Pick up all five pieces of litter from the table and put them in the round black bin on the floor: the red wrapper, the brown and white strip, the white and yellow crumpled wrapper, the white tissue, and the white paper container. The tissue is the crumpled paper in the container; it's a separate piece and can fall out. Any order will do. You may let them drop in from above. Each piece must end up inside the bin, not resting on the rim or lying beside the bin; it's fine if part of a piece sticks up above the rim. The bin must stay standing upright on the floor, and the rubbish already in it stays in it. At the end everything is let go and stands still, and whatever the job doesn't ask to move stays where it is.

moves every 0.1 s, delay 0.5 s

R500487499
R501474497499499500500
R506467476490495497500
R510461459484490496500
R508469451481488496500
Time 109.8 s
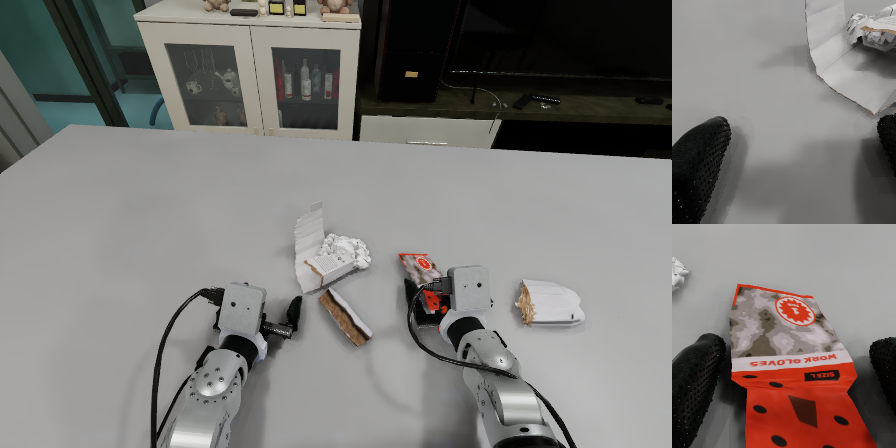C544 R545611328487526596599500513078e550586239 L479610321521523595597503477078e468587233

R504477454482488497500
R503485468488492498500
R503488479493495499500
R502491492498498500500
R503491499
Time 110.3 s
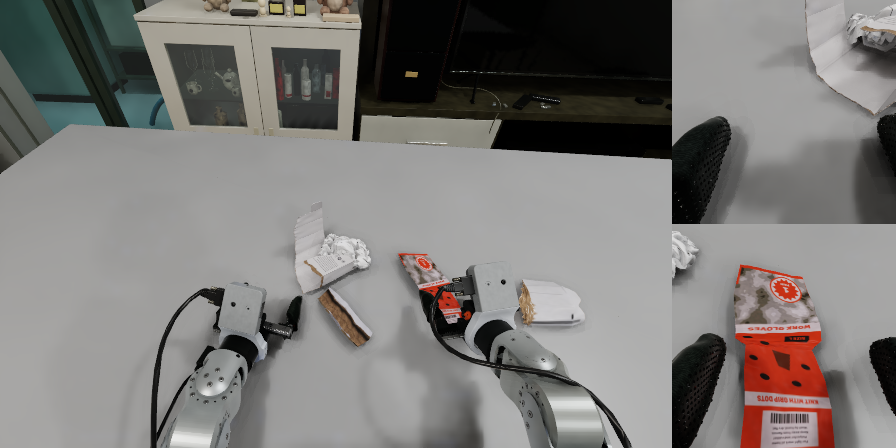C544 R549604315482547586598499521078e555586234 L479610321521523595597503477078e468587233

R502492503
R502491504504500499500
R502490505504500499500
R502491505504500499500
R502493504503500500500
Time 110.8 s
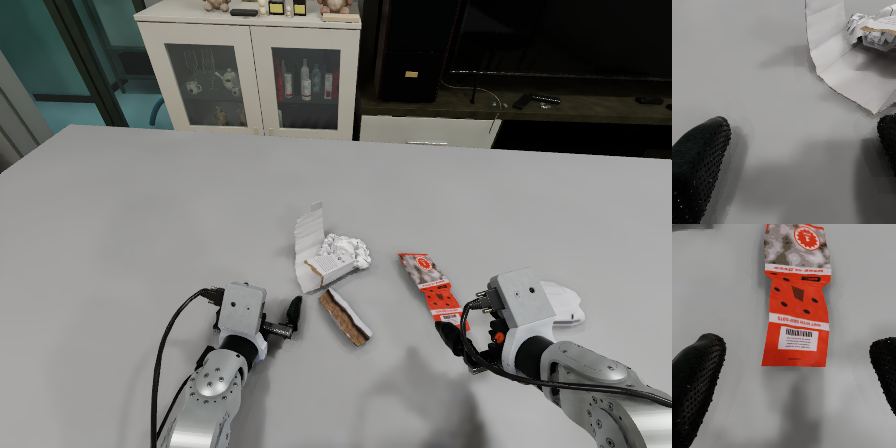C544 R550602304476561576596501529078e562584232 L479610321521523595597503477078e468587233

R501495503
R500496502
R499498501
hold
hold
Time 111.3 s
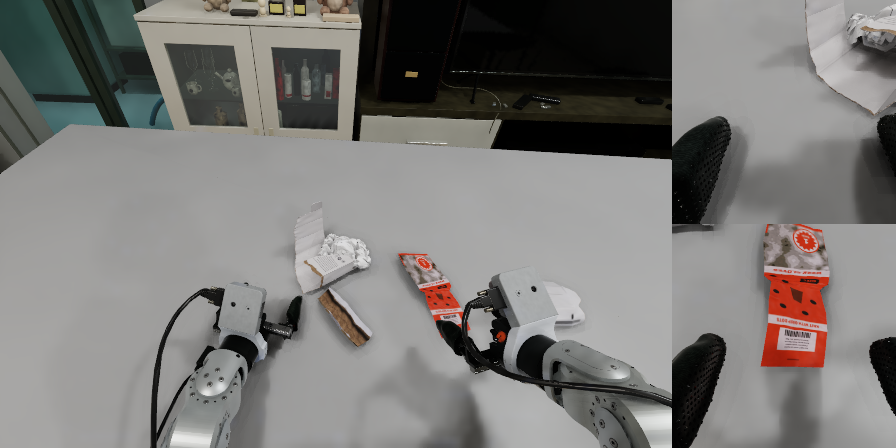C544 R550601305477559577596500529078e562583232 L479610321521523595597503477078e468587233

hold
R497505509
R494509519
R490520531
R489528537499502499500
R492531528
R496530516
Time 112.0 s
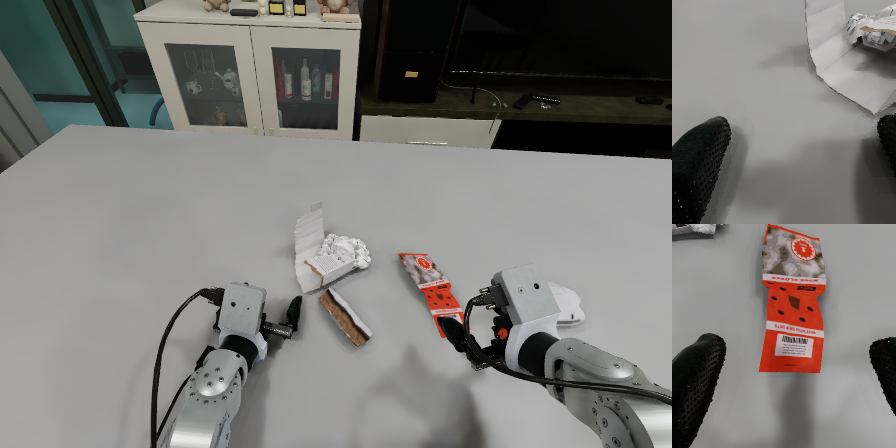C544 R550600306476558578596500529078e561583234 L479610321521523595597503477078e468587233

R500521507
R499513505
R499505503
R499502502
hold
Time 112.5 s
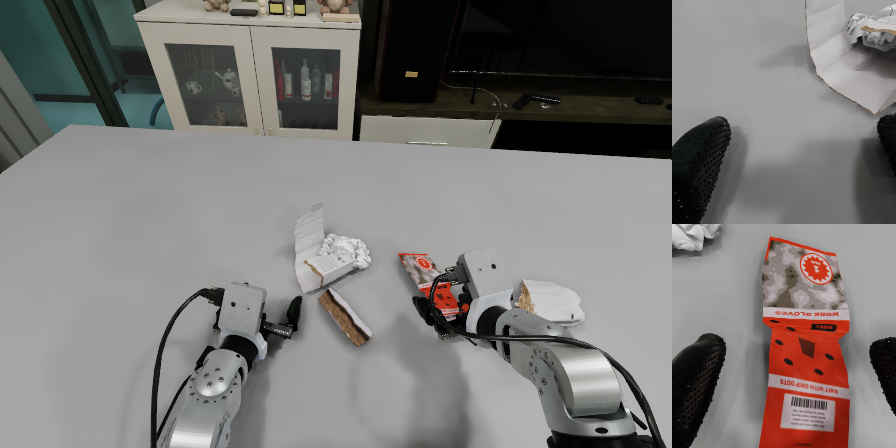C544 R545610318476558578596502529078e558584241 L479610321522523595597503477078e468587233

hold
hold
hold
hold
hold
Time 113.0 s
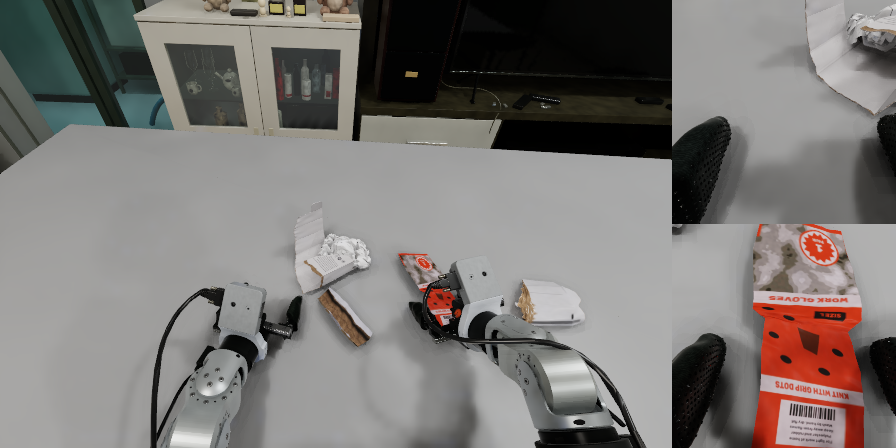C544 R545613319476558578596502528078e557584241 L479610321522523595597503477078e468587233

hold
hold
R500500500500500500460 L500500500500500500488
R500500500500500500460 L500500500500500500488
R500500500500500500460 L500500500500500500494
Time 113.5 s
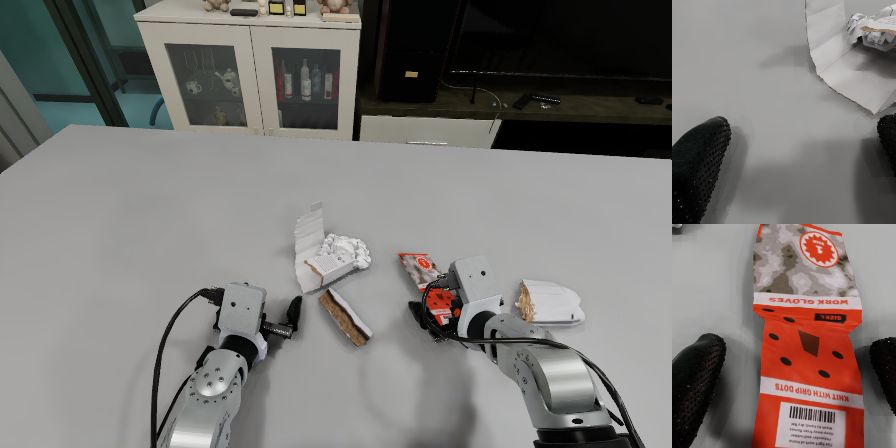C544 R545613319476558578596501528078e557584241 L479610321522523595597503477078e468587233

R500500500500500500460
R500500500500500500460
R500500500500500500460
hold
hold
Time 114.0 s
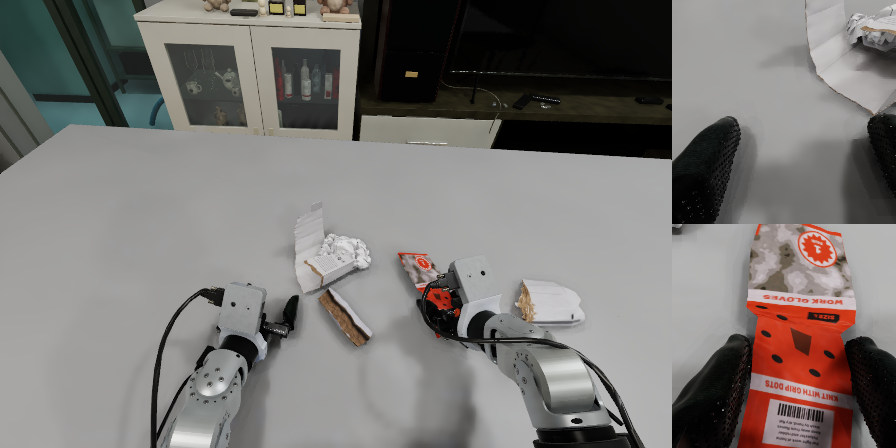C544 R545613319476558578596501528049e557584241 L479610321522523595597503477067e468587233

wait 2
L500486500
L501471499499501499500
R500490498 L506461494497509489500
R500480497 L511454492496517478500
R489464490507495500490 L513462488493521472500
R478454483513490500490 L514467486492522470500
R459459477521483501490 L515469485492523469500
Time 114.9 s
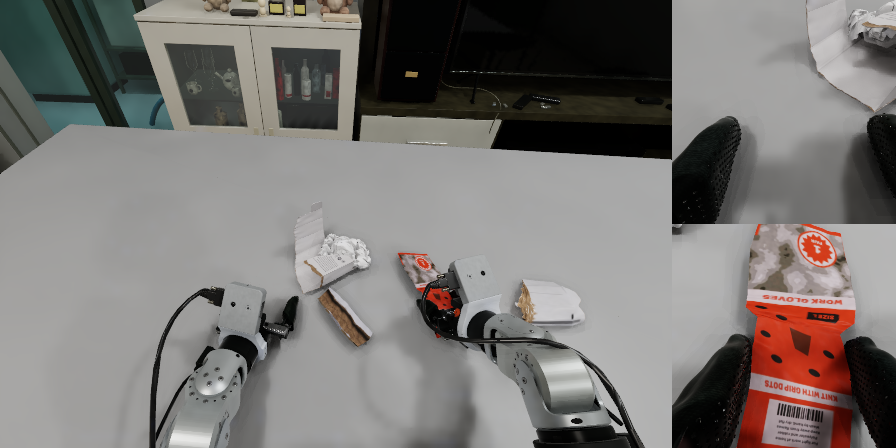C544 R545613319476558578596501529049e557584241 L479609319521528594597502478067e467587233

R446469475526479501490 L513470485492523469500
R441476475530477501490 L512472485491522469500
R440475477532476500490 L511473485491522469500
R447478479528479500490 L512473485491522469500
R455484480523482500490 L512473485491522469500
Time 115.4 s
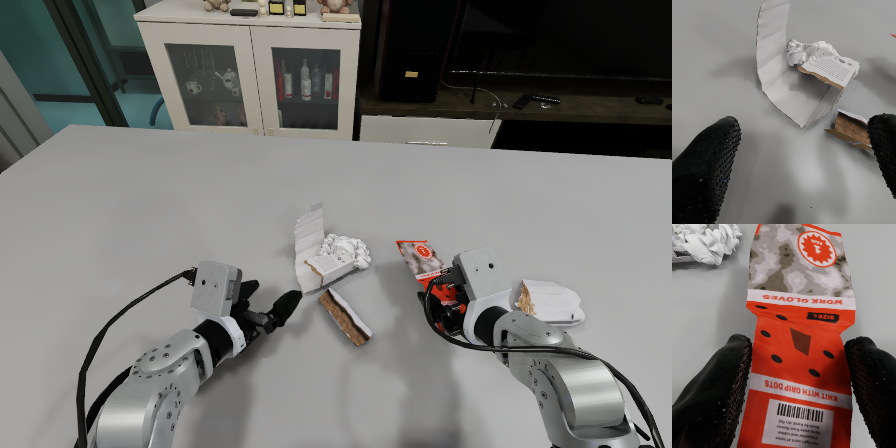C544 R539600315470548582593495537049e558584236 L484597313557526578580462454067e461585234

R469490485515488500490 L524475495492518474500
R479495488510492500490 L537477504494514480500
R490499493504496501490 L537482510498508488500
R496501495 L530488511501503495500
R499502497 L519491510503500499500
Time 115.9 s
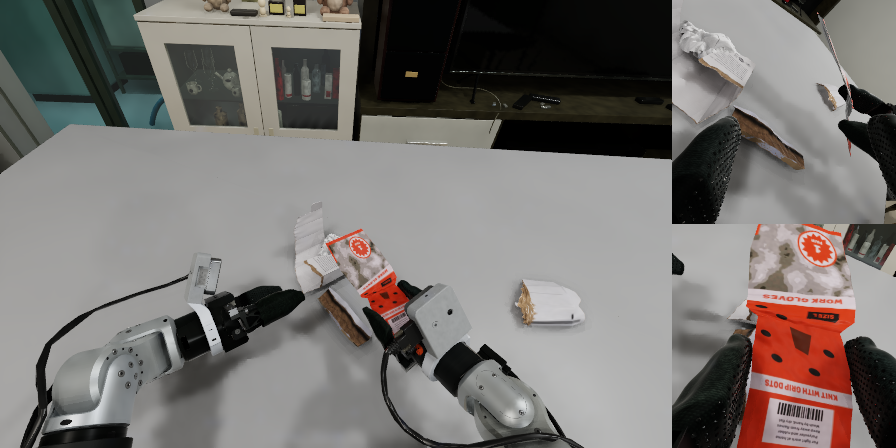C544 R515591305443513581577476559049e558585225 L490588306587504550535425444067e456582241

R500502497 L512491509504499500500
R500503498 L505492507504499500500
R500503498 L502492505504499500500
R500502498 L500491504505499500500
L500491504505499500500
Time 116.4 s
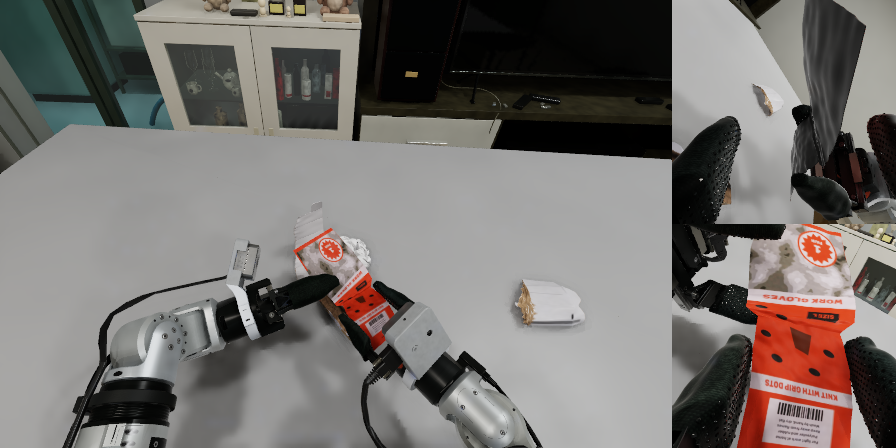C544 R510589303437506577573470561049e557585224 L504584308592491539513416448067e460582249

L500490504505499500500
L499491504505499500500
L499492503504500499500
L499494503
L499496501
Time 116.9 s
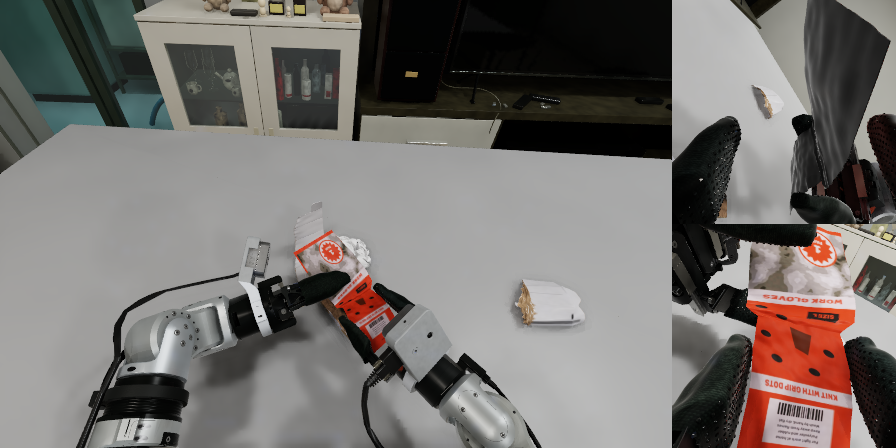C544 R511590303437506577573471562049e557585224 L505584308592491539514415449067e462582250

L500499500
L500500500
hold
hold
L500500500500500500460
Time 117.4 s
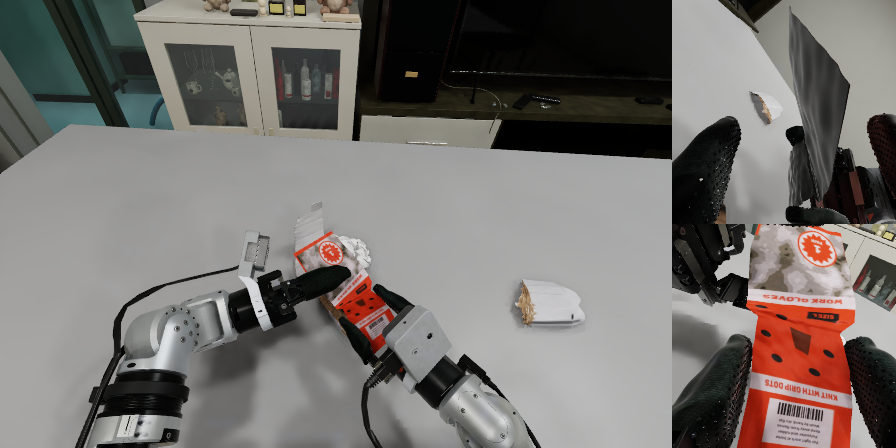C544 R510590302437506577573471562049e557585224 L505582309592490539514418445067e462582250

L500500500500500500460
L500500500500500500460
L500500500500500500466
L500500500500500500479
L499502501500499501491
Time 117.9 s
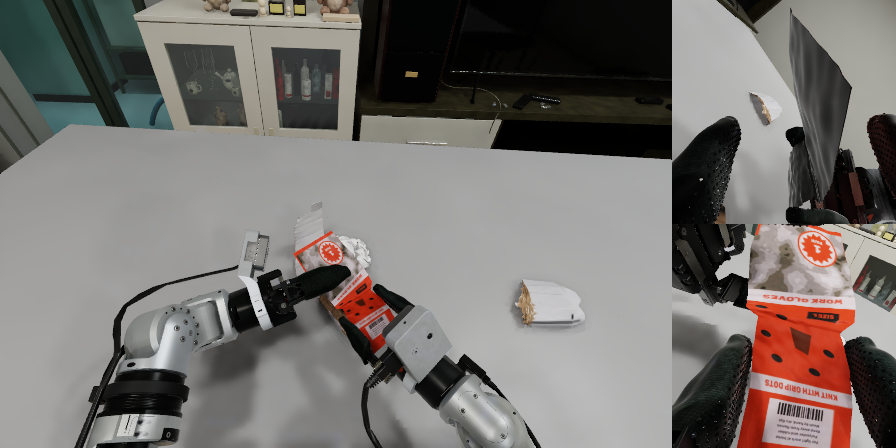C544 R510590302437506577573471562049e557585224 L505582309592489539514418445053e462581250

L499502501500499501492
L499501501500499501492
hold
hold
hold
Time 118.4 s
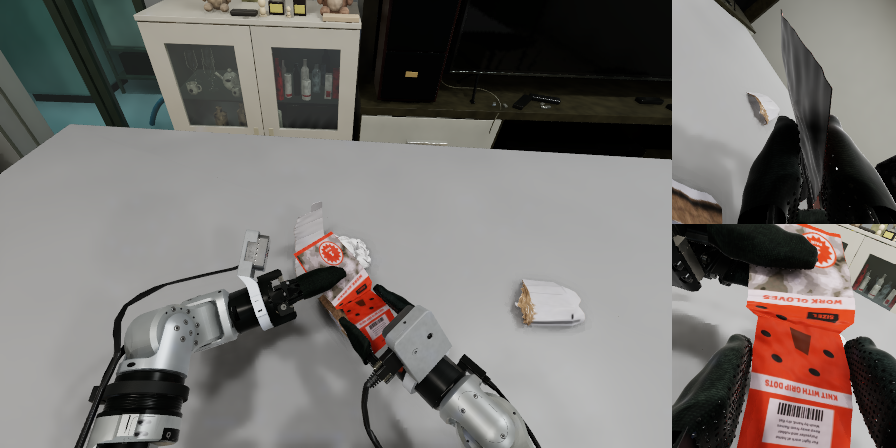C544 R511590303437507578573471562049e557585224 L505581309592489538513417445008e462581250

hold
R499499500500500500530
R500499500500500500530
R500500500500500499524
R501502501499501499506 L502498498
R501502501 L502499498
R501502501 L502499498
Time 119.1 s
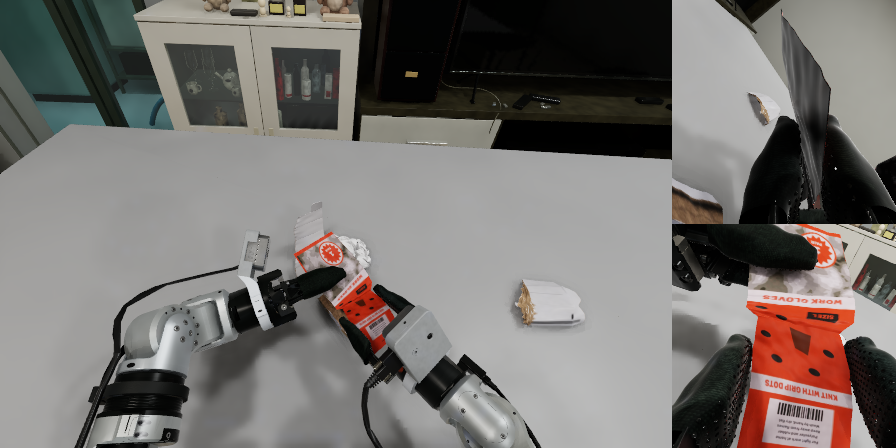C544 R510590302437506577573471562054e557585224 L505582310591490539515418445004e462582250

hold
R509500490
R517499480
R522503480489499497500 L487499497
R521507487478497495500 L473499494500499500498
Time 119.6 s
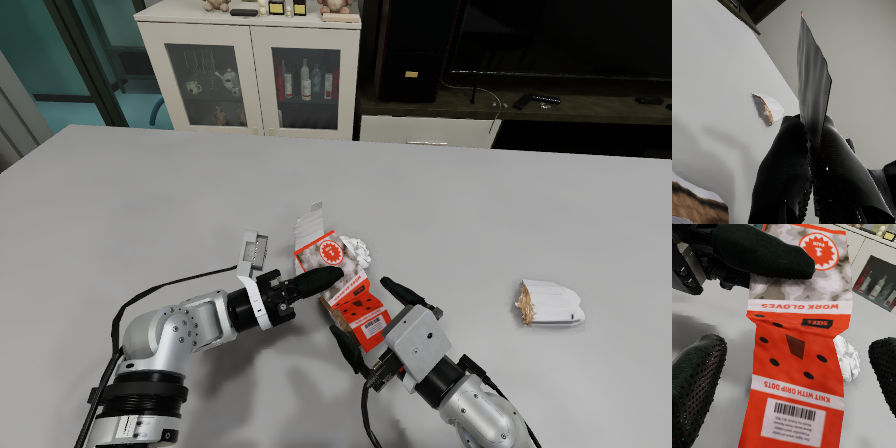C544 R510589302437506577573471562077e558585223 L505582310591490540515418445003e462582250

R516514497469497493500 L450494488500492502498
R512520504466498492500 L435488485502486504498
R508520505469499492500 L427479482504479506498
R509522503471499492500 L426475483505474507498
R508518500479500495500 L425473482506471508498
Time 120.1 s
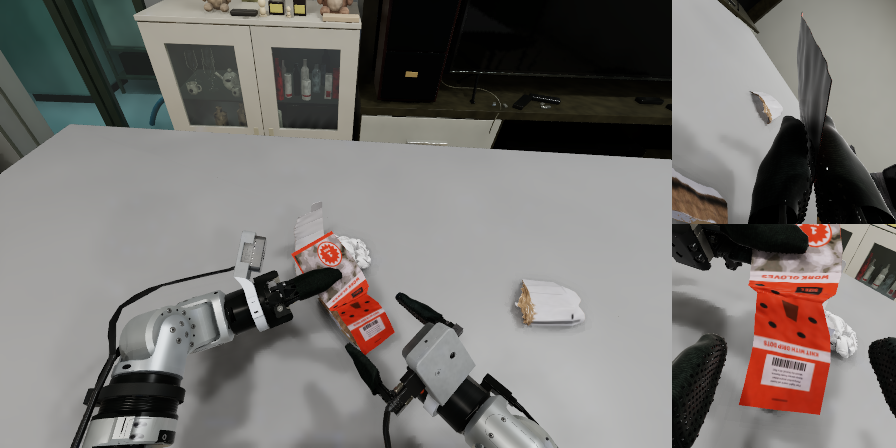C544 R517591296436518575571475566077e561583221 L501582308592490539515418445003e459581247

R508514500485501497500 L423473482506470510498
R506509500491501498500 L422476480504470511498
R504503502496501499500 L422478477502469510498
R504502502 L423485470498468510498
R503501502 L424491464495467510498
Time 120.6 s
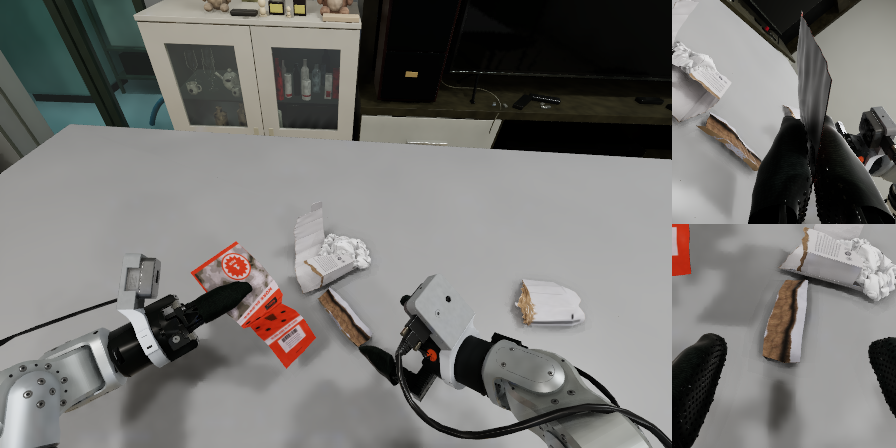C544 R519597299438553558566496575077e565582234 L471577300576497565538421452003e450580233

R503501502 L430501456488467510498
R503501502 L436507450484467509498
R503500502 L448517444478469507498e506483460
R502499501 L456524441475471505498e509482460
L467529440473474502498
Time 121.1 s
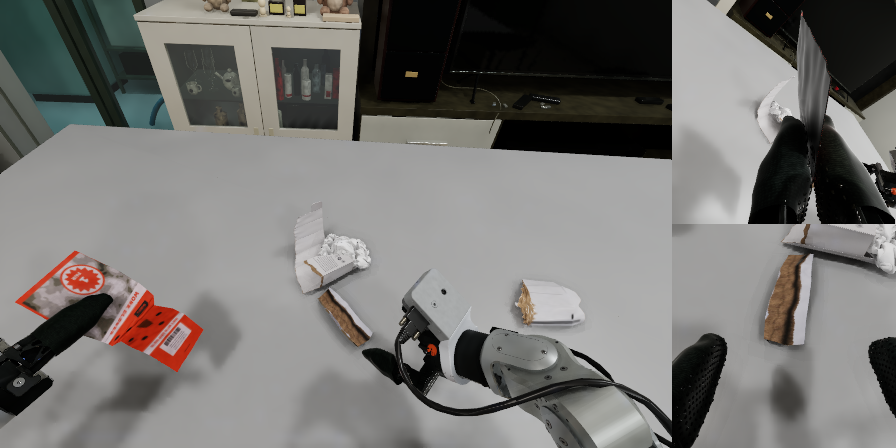C544 R520599298439558554566500575077e565581238 L439570288539507592566428477003e447577218

L473532440472475501498
L478537437470476499498
L480538435468477499498e512488479
L481539434467477499498e510487481
L482538434468477498498
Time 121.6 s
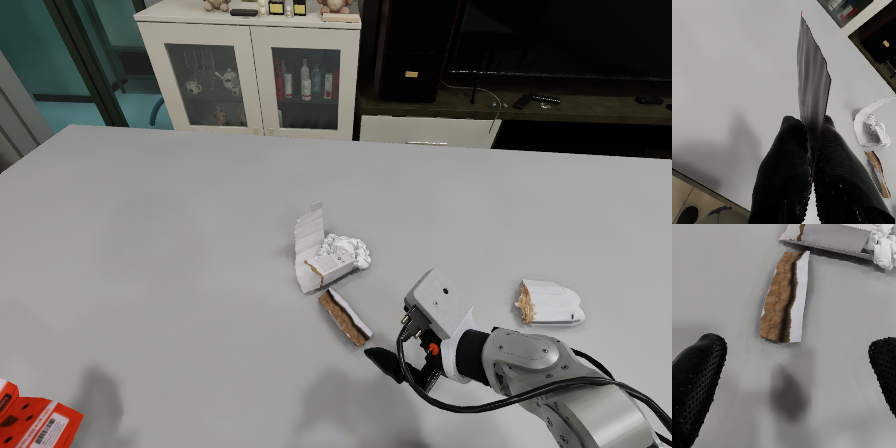C544 R521600299439558555567500574077e565581238 L418580265496540591571437531003e450571204

L482538436469476498498
L483539432468476497498
L486534439472479498498e501494494
L487529444474482498498e500492493
L490518458481487499498
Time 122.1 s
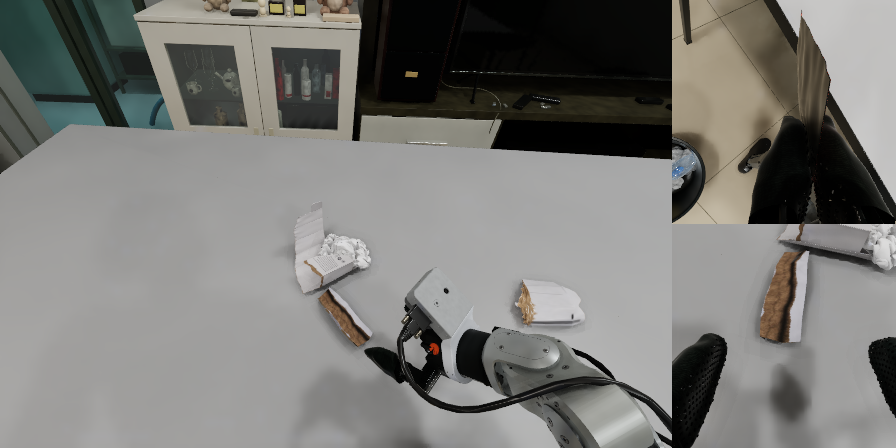C544 R521599299439558555567500574077e565581238 L411597240472576558551461577003e454569197

L492511470487490500498
L494503479492494501498
L494499483495496502498e500493494
L495498486496497502498e500492494
L495497487496497502498
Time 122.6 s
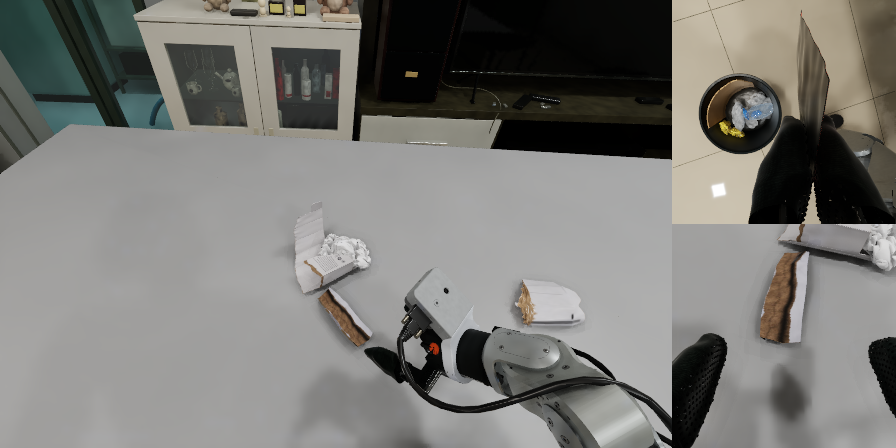C544 R521599299439558555567500574077e565581238 L406613220466592518527492596003e455568196

L496496490497498501498
L495496489497498501498
L496496491498498501498
L498498494
L498498496
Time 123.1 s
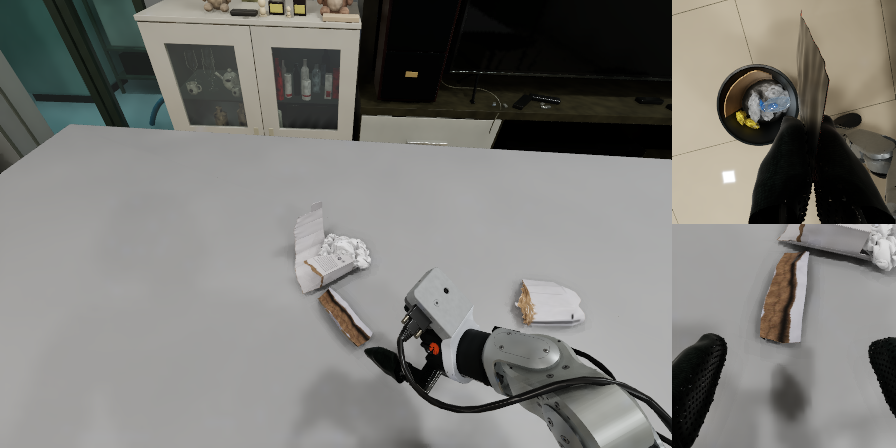C544 R521599299439558555567500574077e565581238 L406615217466593513524496597003e455567196

L499499498
hold
hold
hold
hold
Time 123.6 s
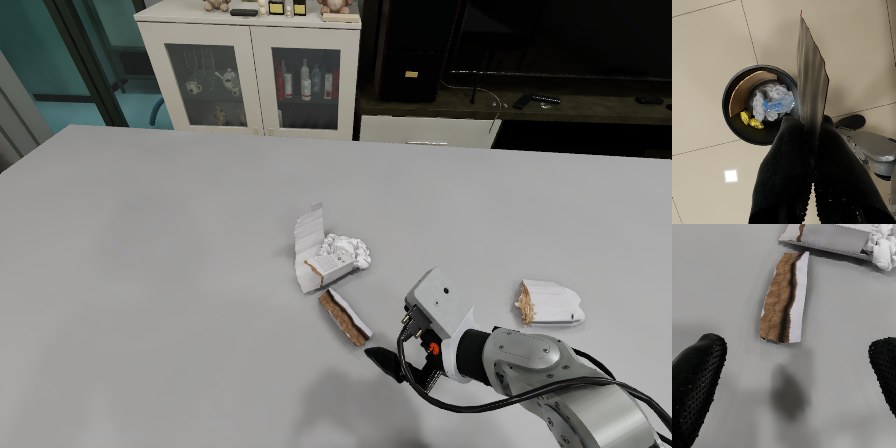C544 R521599299439558555567500574077e565581238 L405614215465593510522498597003e455567195

R494504504500500500481 L502508490500499500498
R488507508500500500481 L504515480500498499498
R479514515500499500489 L507529462498496499498
R474519519 L510538454499496498498
R476524518 L510538453498496498498
R480527514 L508533459498497499498
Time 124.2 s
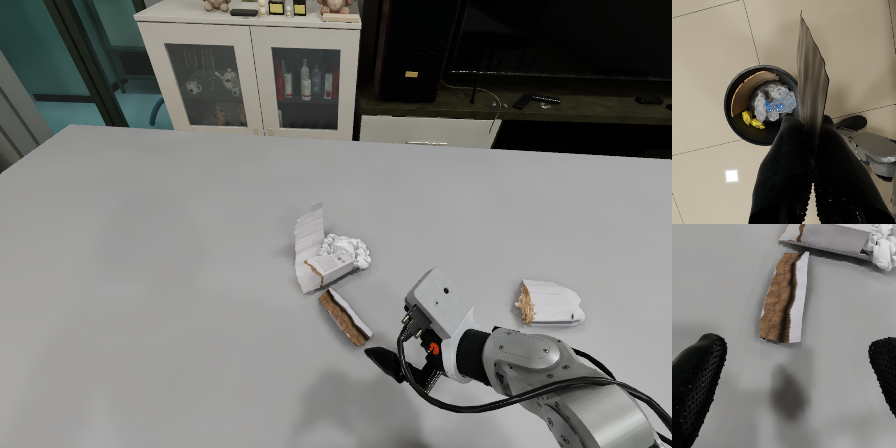C544 R520599299439558554567500575070e564581239 L405614214465593510522497598003e456566194

R489525510 L507524470
R493520507 L506516477498499499498
R496513504 L505509487
R496508502 L504505493
R497504501 L502502497
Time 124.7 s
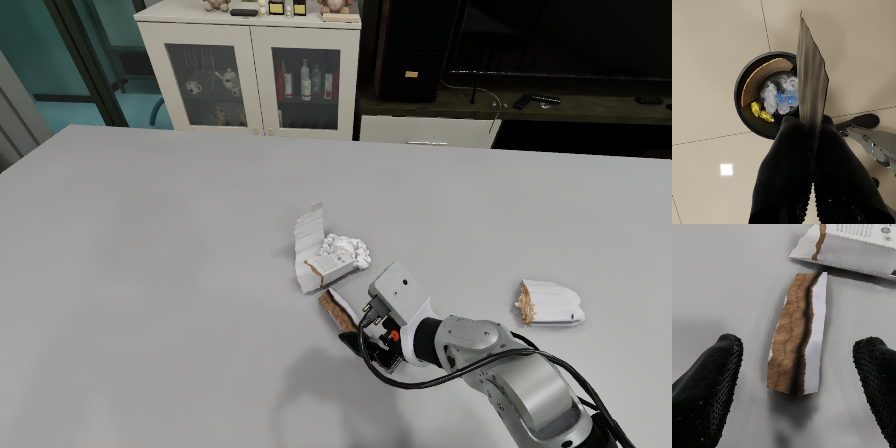C544 R510607305438557553566502575059e558583243 L408627197466594508515497599003e459563191

R498502501 L502501498
L502501498
L502501498
L502501498
L501501498
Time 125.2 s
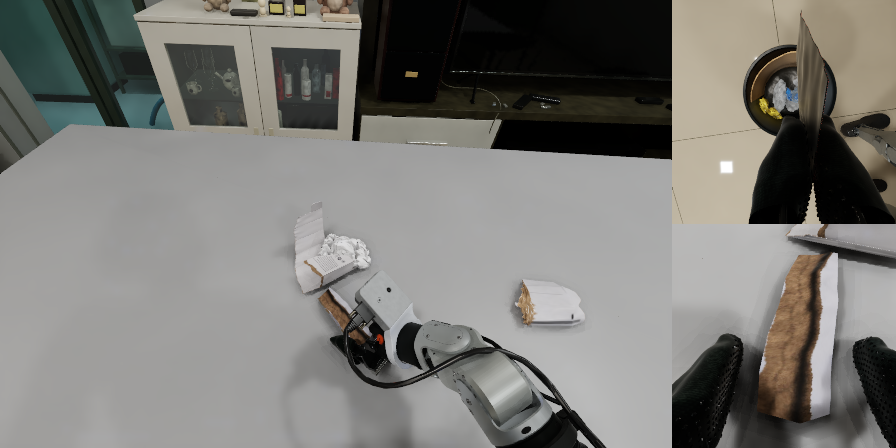C544 R509612307438558553566502575059e556583244 L409631192466594506514498599003e459564191

hold
hold
hold
hold
R500500500500500500460 L500500500500500500540
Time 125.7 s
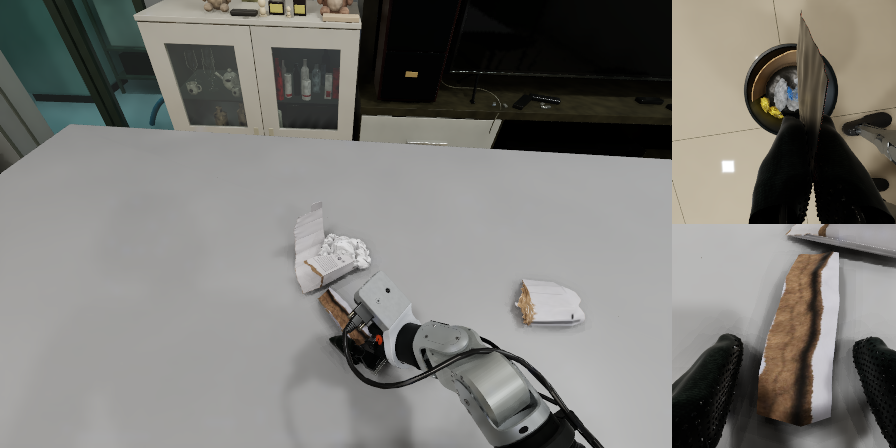C544 R508613307438558553566501575059e556583244 L409631192467594506514499599003e459564191

R500500500500500500460 L500500500500500500540
R500500500500500500460 L500500500500500500540
R500500500500500500461 L500500500500500500533
R500500500500500500462 L500500500500500500520
R500500500500500500462 L500500500500500500508
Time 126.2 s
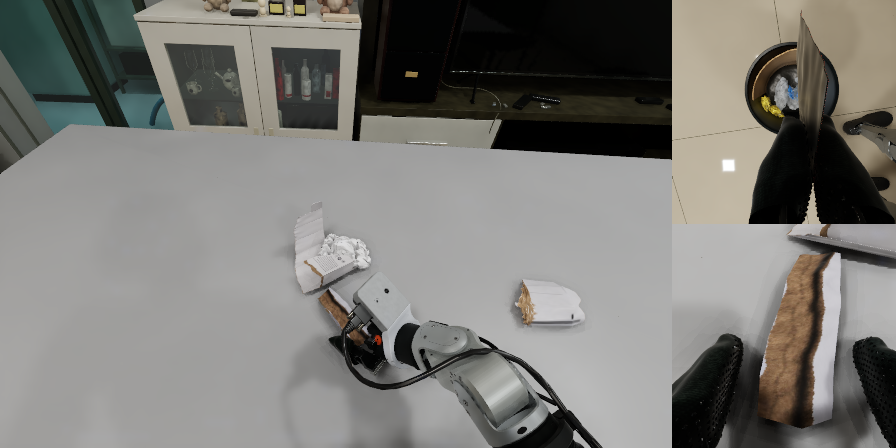C544 R508613307438558554566501575045e555583244 L410631192467594506514499599013e459564191

hold
hold
hold
hold
hold
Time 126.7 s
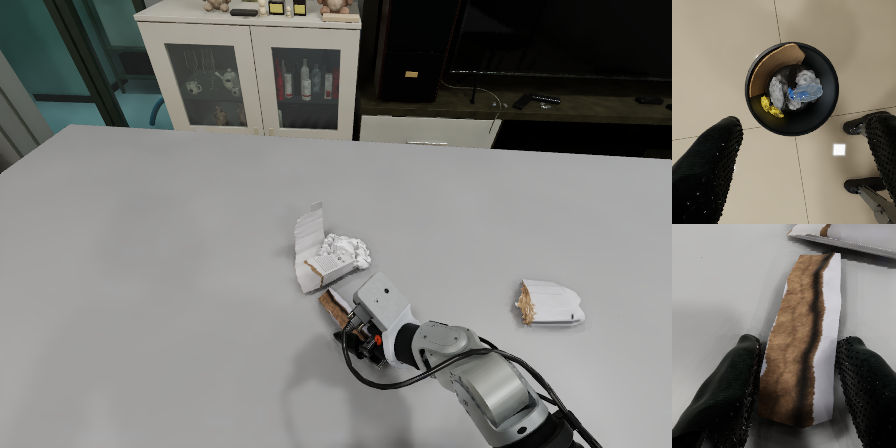C544 R508613307438558554566501575039e555583244 L410631192467594506514499599065e459563191

L491489506502504504500
L482479511503508508500
L469461527508515515500
L461449539513520520500
R504493497 L467443553518524519500
R508485493 L476443562521525517500
R514471487 L492447571525524511500
R518463482 L504452575527524507500
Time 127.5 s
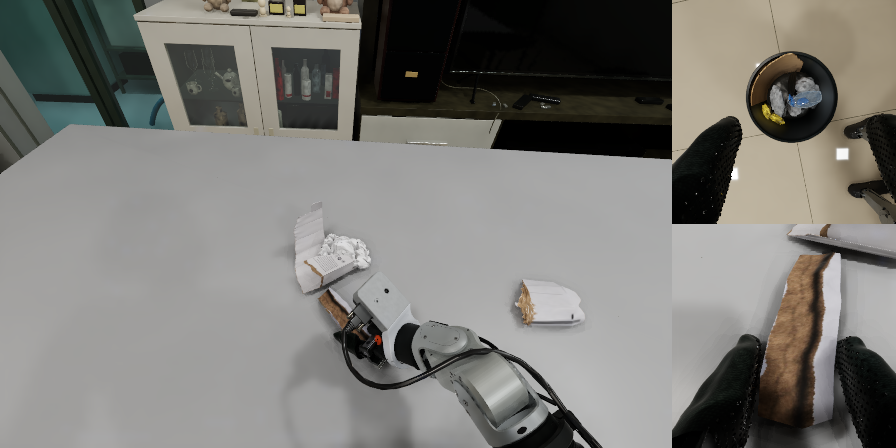C544 R508613307438558554566501575039e556583244 L405625194461591511523498597065e459561190

R513455482506494501490 L516458576528523502500
R508451484513488501490 L524462576528522498500
R498456491520483501490 L529464576528522496500
R489462496523480502490 L531465576528522495500
R487470500522482502490 L532466574527521495500
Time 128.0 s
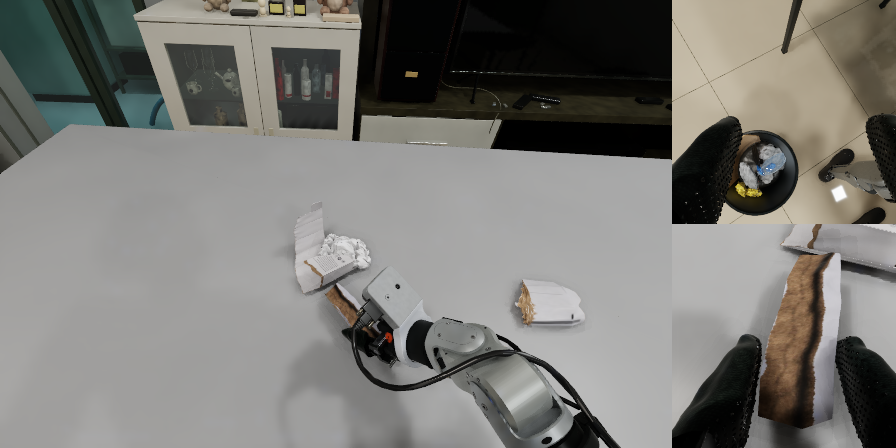C544 R513604305440558555566498575039e559582243 L397603220454572553558479579065e458556188

R490477501519484501490 L534467574527522494500
R495484502514490500490 L540470571525523492500
R497489502509493500490 L544472567523524491500
R500495501505497500490 L553476561519526488500
R502499502 L560480557516529485500
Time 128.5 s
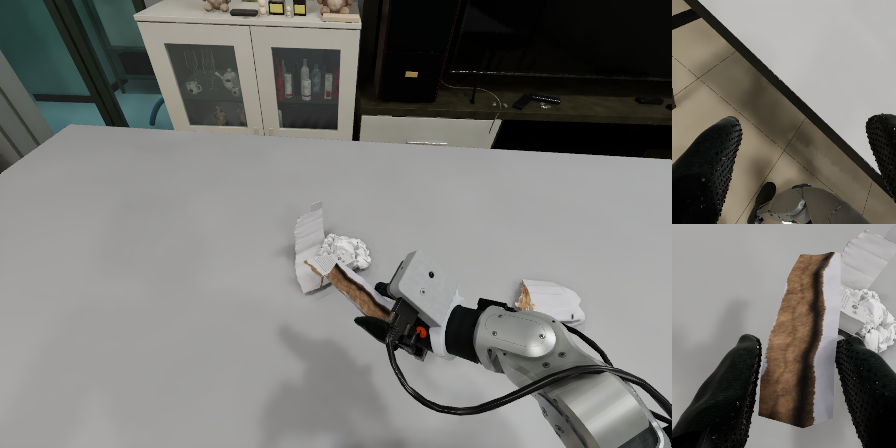C544 R511586301425541552547477585039e567578242 L408588252481544588577451542065e453560192

R503501501 L570486548511531483500
R503502501 L574490541507532481500
R503502501 L580496530501533480500
R504502501 L584499524497535480500
R503501501 L586503517494535481500
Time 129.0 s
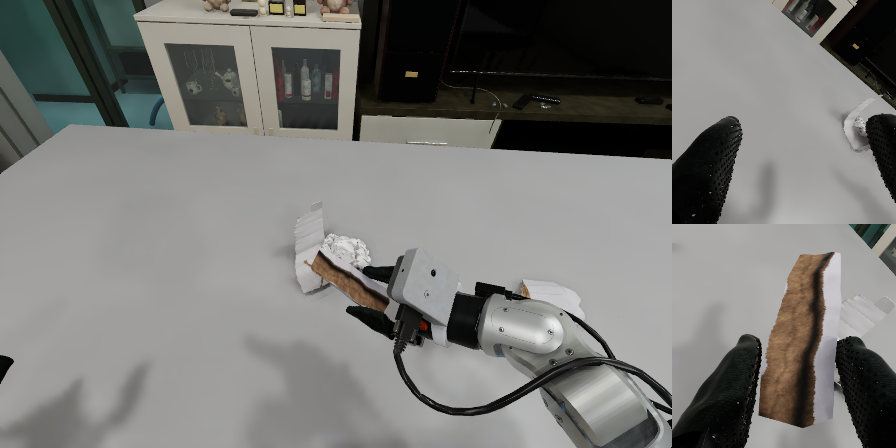C544 R509581301419533549538465586039e569577242 L428577282520513597575435493065e446568204

R502500501 L586504515493535481500
L583503514493532482500
L581502513493530484500
L571500514495522489500
L562497516497516493500
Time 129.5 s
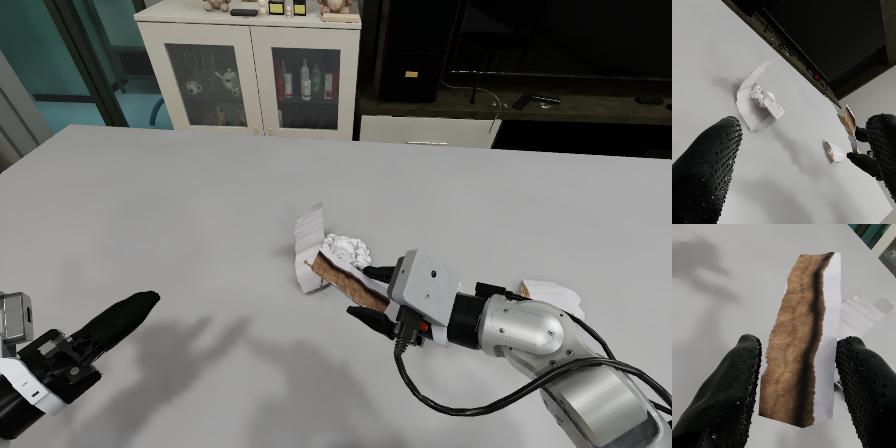C544 R509581301420534549538465586039e569577242 L461576296565500576543418463065e443574222

L547495515499509497500
L538493513500505499500
L526492509501503500500
L519489507503502499500
L512488504504502499500
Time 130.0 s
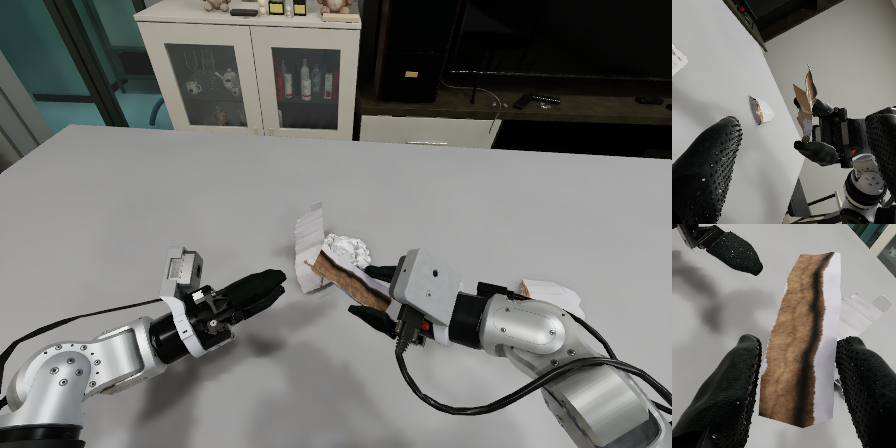C544 R510581302420534549538465586039e569577242 L492578304587489548510408461065e449579240

L509488502504502499500
L508488502504503499500
L508487501504503498500
L508487501504503498500
L507487501504503498500
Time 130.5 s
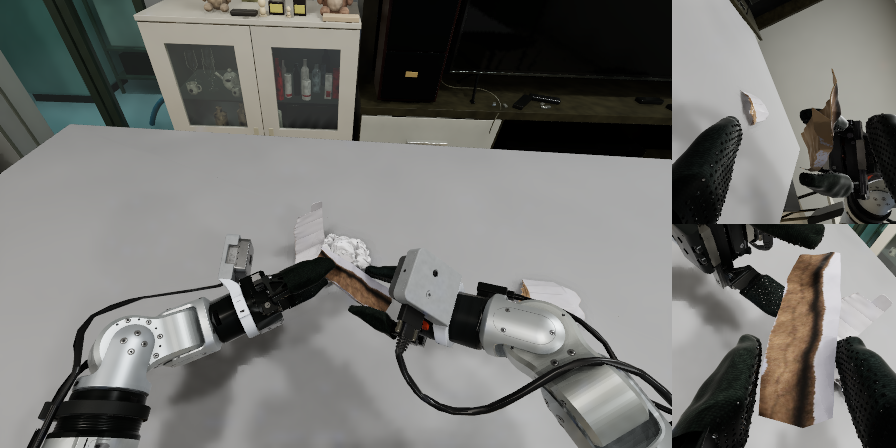C544 R510581302420534549538465586039e569577242 L501579308588491546509407464065e455580246

L506490500503502499500
L504493499
L502495500
L501498500
hold
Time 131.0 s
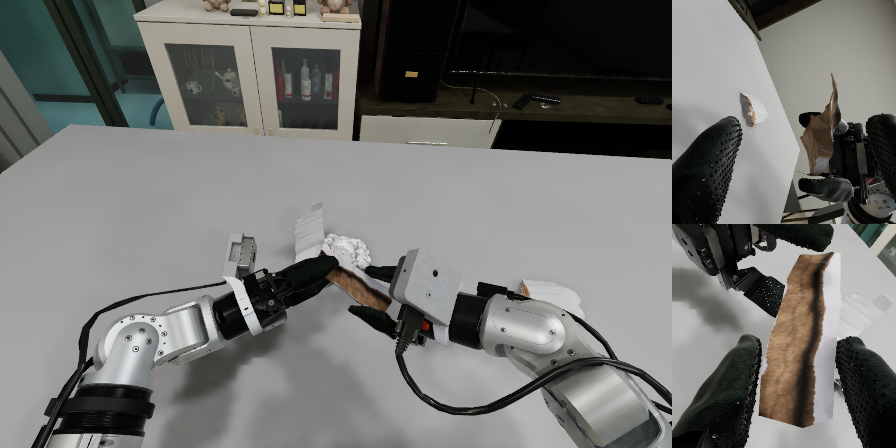C544 R510581302420534549538465586039e569577242 L502578308589490545509408462065e455580247

hold
hold
L500500500500500500460
L500500500500500500460
L500500500500500500460
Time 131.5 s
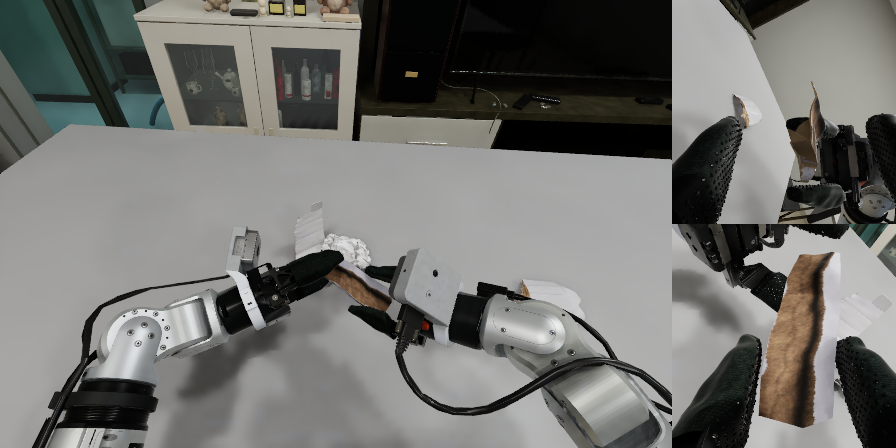C544 R510581302420534549538465586039e569577242 L503576308589488544508408460065e455580248

L500500500500500500467
L499501501500500500480
L499503501500499501487
L499503501500499501487
L499502501500499501487
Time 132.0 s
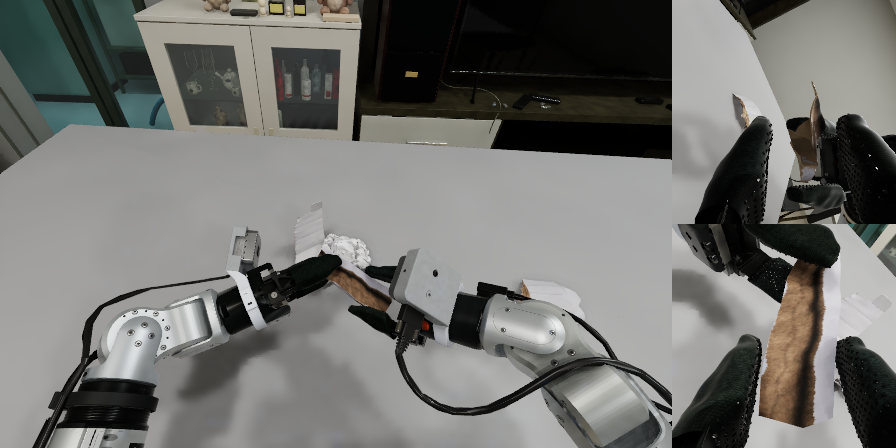C544 R510582302420534549538465586039e569577242 L503576308589488544507408460020e455580248

L499502501
L499502501
L499502501
L499502501
L499502501
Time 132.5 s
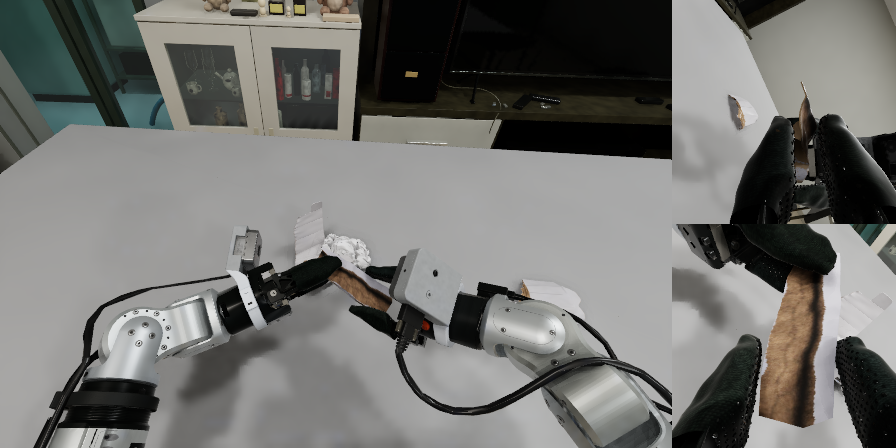C544 R510582302420534550538465586039e569577242 L504575308589487543506409460013e455580248

L499502501
L499502501
L499502501
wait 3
R500500500500500500540
R500500500500500500540
R500500500500500500534 L500498499
R502502501499501500514 L504490496501503496490
R502502501 L504490496501503496490
R502502501 L503492497501502497490
